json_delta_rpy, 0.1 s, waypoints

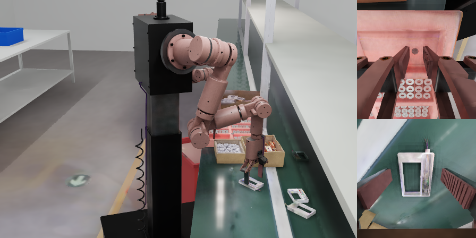R 291 -333 26, 1 0 -100, -91 -41 0, 78. L 283 132 36, -1 0 -100, -95 32 1, 22. Base. Camera -445 -1708 849, 27 90 -34, 96 -29 0

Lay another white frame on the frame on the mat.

{"right": {"position": {"x": 6.0, "y": -17.8, "z": -0.4}, "rotation": {"roll": 0.1, "pitch": 0.2, "yaw": 0.2}, "grip": 0.97}, "left": {"position": {"x": 0.5, "y": -0.3, "z": 6.1}, "rotation": {"roll": -0.2, "pitch": -0.2, "yaw": 0.0}, "grip": 0.30}, "base": {"forward": -0.2, "left": -0.2, "turn_left": 0.0}}
